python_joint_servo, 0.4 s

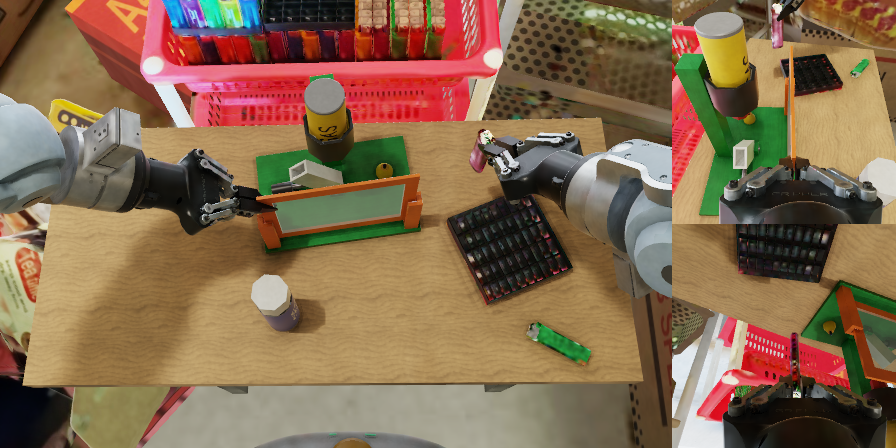R joints -133 -11 102 130 -72 37 -25, 470 -175 695, 61 35 -71, -49 87 1, 9. L joints 98 49 -45 -112 -87 -6 31, 415 78 658, 9 -70 -71, -99 -14 0, 4. Camera 136 -29 1364, 34 4 -94, -1 -100 -4
right.servo_j([-2.321, -0.188, 1.785, 2.275, -1.258, 0.643, -0.436])
right.gripper.move(0.009)
left.servo_j([1.711, 0.853, -0.790, -1.951, -1.511, -0.113, 0.548])
left.gripper.move(0.004)

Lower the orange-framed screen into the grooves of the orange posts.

right.gripper.move(0.000)
left.servo_j([1.748, 0.853, -0.790, -1.943, -1.495, -0.132, 0.529])
left.gripper.move(0.000)
